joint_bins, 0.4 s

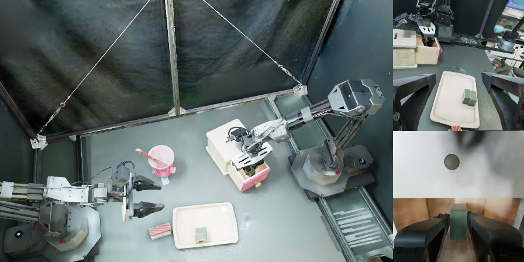R joints -14 -4 41 -1 53 63, 58 -200 57, 0 -2 -100, 26 -97 2, 20. L joints -3 -39 70 12 -18 -23, -32 147 212, -13 -96 -24, -97 8 21, 61. Camera -442 141 1094, 57 -15 -81, -25 -97 0

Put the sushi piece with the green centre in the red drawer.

128 131 130 128 122 128 0 128 128 128 128 128 128 255
